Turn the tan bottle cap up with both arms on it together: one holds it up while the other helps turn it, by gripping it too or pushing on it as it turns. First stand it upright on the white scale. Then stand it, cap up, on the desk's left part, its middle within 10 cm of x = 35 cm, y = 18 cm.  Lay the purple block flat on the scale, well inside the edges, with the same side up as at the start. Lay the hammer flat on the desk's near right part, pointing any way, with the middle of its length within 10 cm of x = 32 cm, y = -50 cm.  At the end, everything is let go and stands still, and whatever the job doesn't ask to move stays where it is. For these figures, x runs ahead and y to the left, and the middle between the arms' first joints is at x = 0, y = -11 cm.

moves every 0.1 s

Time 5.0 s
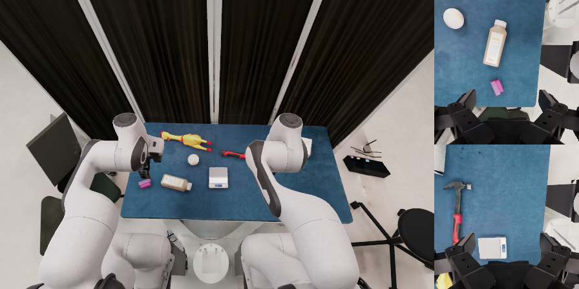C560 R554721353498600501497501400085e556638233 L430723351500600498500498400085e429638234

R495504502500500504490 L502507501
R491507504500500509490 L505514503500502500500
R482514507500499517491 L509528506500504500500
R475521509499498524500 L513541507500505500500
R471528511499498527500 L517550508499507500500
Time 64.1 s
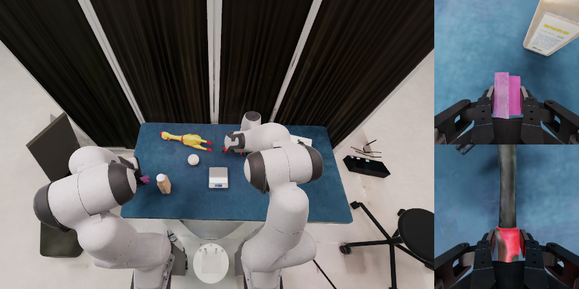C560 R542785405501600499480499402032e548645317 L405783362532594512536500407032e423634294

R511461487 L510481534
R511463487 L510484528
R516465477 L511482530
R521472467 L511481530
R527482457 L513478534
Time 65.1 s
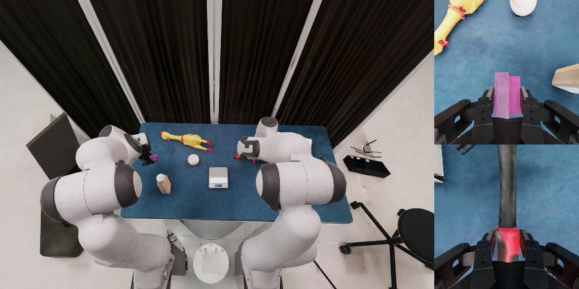C560 R559776387501600497477497403032e554636301 L418768387532594513536501407032e426634295

R530501457503497501490 L542490517
R529500457503497501490 L544492511
R529499458503497501490 L545495505
R529499458504497501490 L544496502
R530499458504497501490 L544497500501495501490
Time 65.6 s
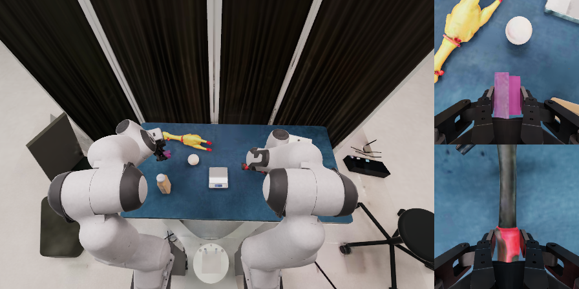C560 R570779373502600496478497403032e557634294 L435767390532594511535499406032e430634295

R529499458504497502490 L545497497501491500490
R529501458504497502490 L545498494501485500490
R528502459504497501490 L546498492502480499490
R526507462504497501490 L546497490502475499490
R524510464504498501490 L546497487502473498490
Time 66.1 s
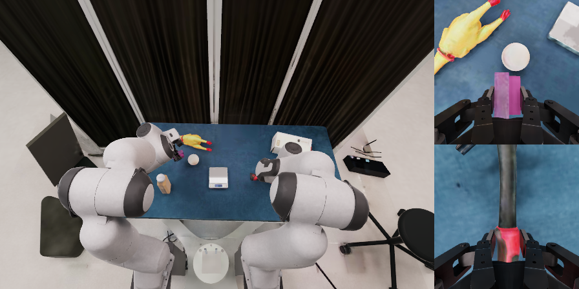C560 R581782359501600497478497403032e560632289 L453768391527595517553500415032e434634295

R519515470503497501490 L545497485502473498490
R515519476503497501490 L544497484502473498490
R509522484503498501490 L542498482502473498490
R506526490503498500490 L540499481502473498490
R505525494 L537502480502473499490
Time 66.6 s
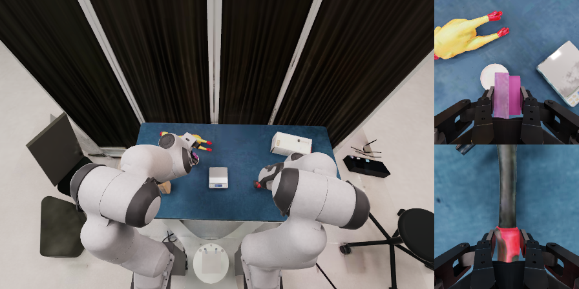C560 R585788352500600499479499402032e562633292 L472769386521594526579500438032e439634293

R503524496 L536505480501474500490
R502519497 L535507480501473500490
R502514499 L536509481501472499490
R503508500 L539511480501470499490
R504504501 L545513478501467499490e531505498
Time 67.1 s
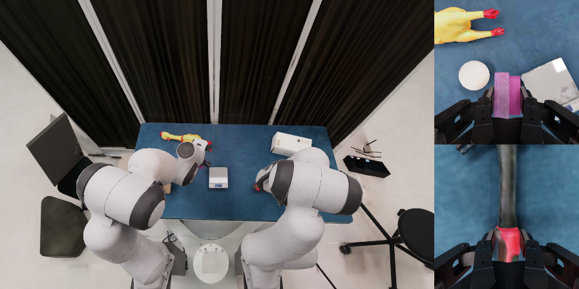C560 R585794350501600498479498402032e562636299 L483771381512594530592501460032e443634293

R504502502 L552516476502465499490e541508495
R504502502 L556518476502464499490e550511493
R504502501 L555522480502467500490e557514493
R503502500 L550525485502472501490e559517494
R502502499 L539522492503479502490e552517495
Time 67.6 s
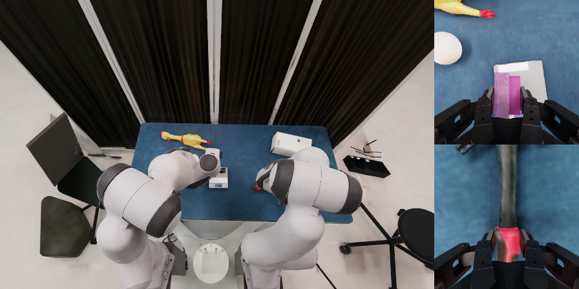C560 R586794351501600500480500402032e562636299 L500777371504595532600498491032e454637291

R501502499 L525523499503488502490
L509521506502494502490
L500518508501496501490
L498512507
L499510505
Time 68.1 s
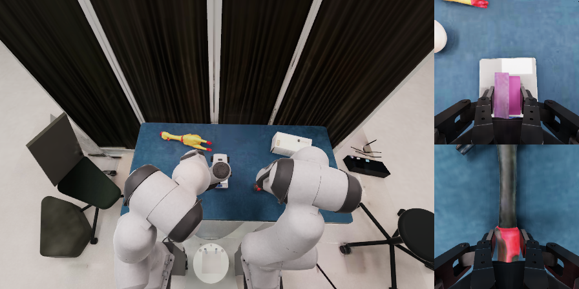C560 R586795351501600500480500402032e562636300 L505784370499594535600502498032e467642291

L500509504
L500509503
L500510503
L500508504
L500508504
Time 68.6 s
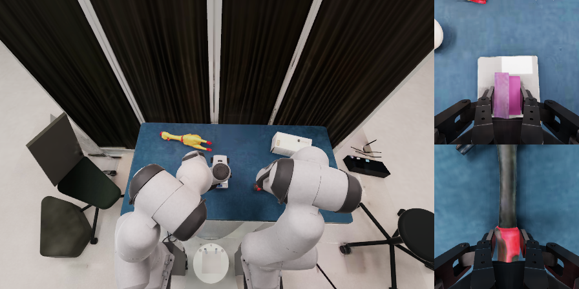C560 R586795351501600500480500402032e562636300 L505787370499594535600502497032e469643292

L501508504500498498490
L501507504500498498490
L500505504500497498490
L500503504500497498490
L500501504500497498490
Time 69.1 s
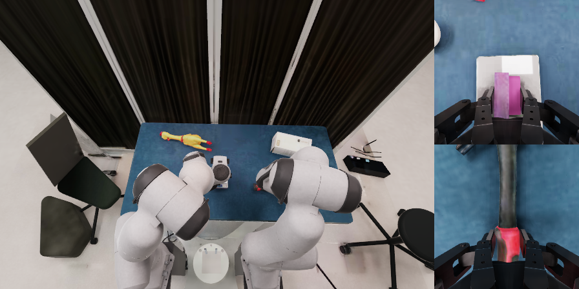C560 R586795351501600500480500402032e562636300 L505789370499594535600502497032e471645293

L501500503500498498490
L500500503500498498490
L500501503499498498490
L500501502
hold
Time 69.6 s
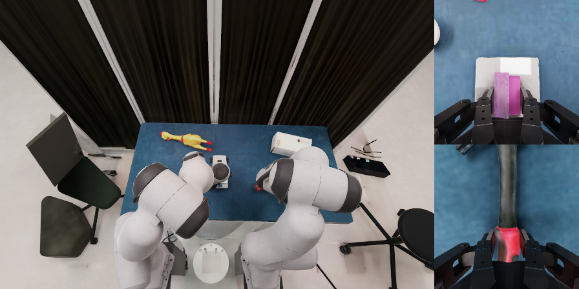C560 R586795351501600500480500402032e562636300 L505789371500594535600500500032e471645293

hold
hold
hold
hold
R500499500500500500536 L499500498500500500536
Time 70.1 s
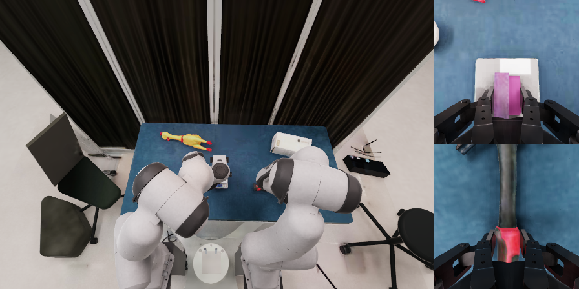C560 R586795351501600500480500402032e562636300 L505789372500594534600500499032e471645294

R500499500500500500536 L499500498500500500536
R500499500500500500536 L499500498500500500536
R499499499500500501526 L499500498500500500528
R499500498499500501513 L499500498500500500516
R499501498
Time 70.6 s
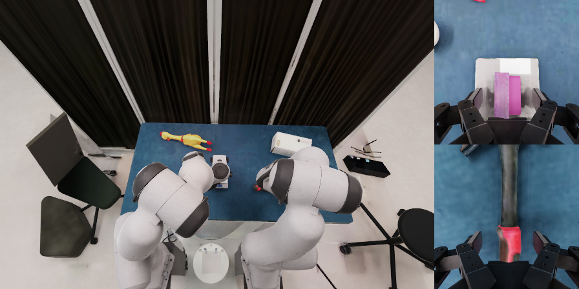C560 R586794351501600501480501402068e562636300 L505789372500594534600500499068e471645294

R499501497
R499501497
R499501497
hold
hold
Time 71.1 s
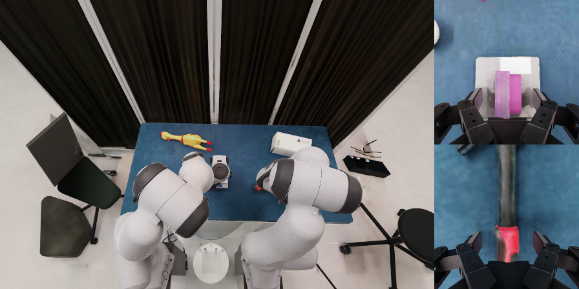C560 R586795350500600500480500402068e562636300 L505789371500594534600500499068e471645294

hold
hold
R499494501 L499494499
R499488501 L500489497
R500473502 L500474491
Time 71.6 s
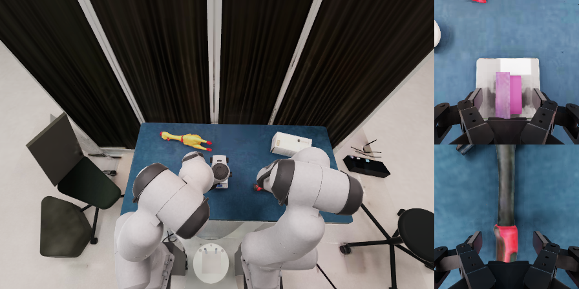C560 R586794350500600499481499402068e562636299 L505789371500594535600500499068e471645293

R501459501 L501461484
R499448501 L500450478
R497443501502502499500 L500444473
R495448500502502499500 L499448473
R496456498502502499500 L497455476497499498500
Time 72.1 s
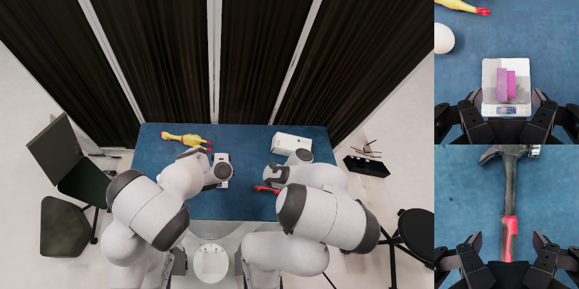C560 R586776352499600499482499402068e562630278 L506773367499593536600501499068e457636285

R498470495 L496466481498499498500
R500481495 L495475487
R501492495500502498500 L495484492
R501498495500502498500 L496490496
R501502496499502498500 L496493499
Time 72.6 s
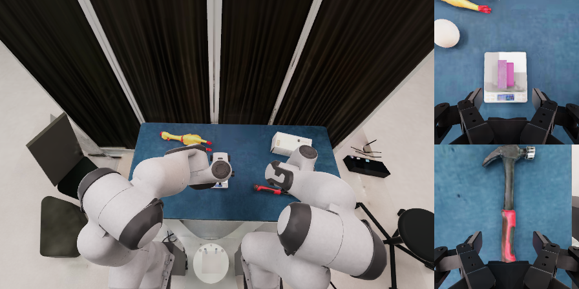C560 R586769352498600500482500402068e561630267 L506767362501594534600499499068e443632286

R501502496499502498500 L496494501
R502502497500502498500 L496494501
R502502498500502498500 L496494502
R501501498500502498500 L498494502
L499494502
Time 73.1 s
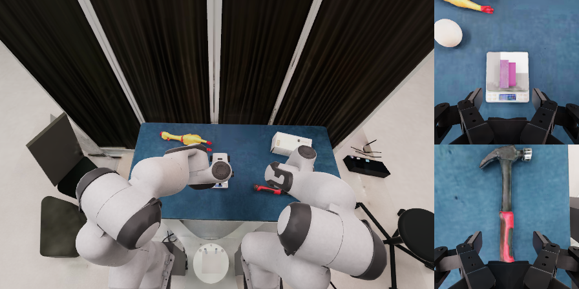C560 R586769351500600499481499402068e561630267 L505767362500594534600500500068e443632286

L499495502
L500497502
L500499502
hold
R499500502
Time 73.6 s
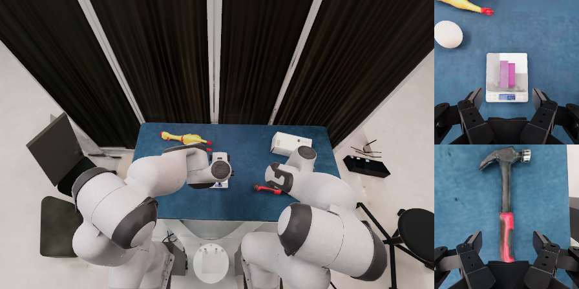C560 R586769350500600499480500402068e561630266 L505765362501594535600499500068e440632286

hold
L499501501
L499501501
hold
hold
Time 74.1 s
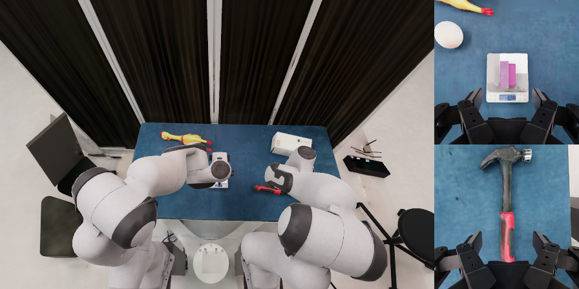C560 R586769351500600500480500402068e561630266 L505765362501594535600499500068e440632286

hold
hold
hold
hold
hold
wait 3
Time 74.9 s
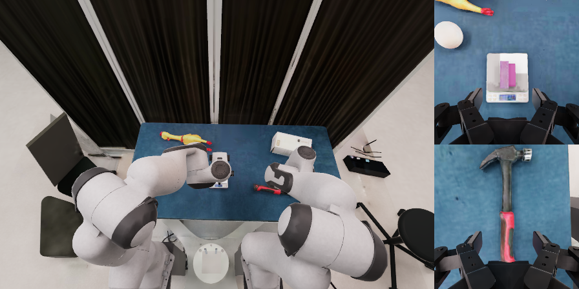C560 R586769351500600500480500402068e561630266 L505765362501594535600499500068e440632286

hold
hold
hold
hold
hold
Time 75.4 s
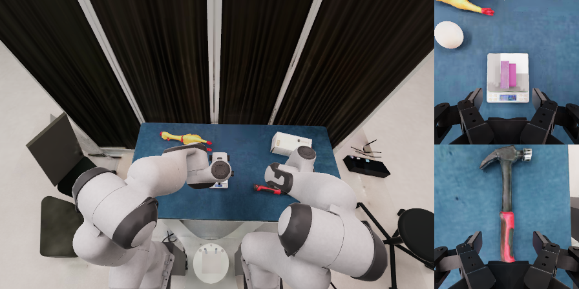C560 R586769351500600500480500402068e561630266 L505766362500594535600500500068e440632286

done
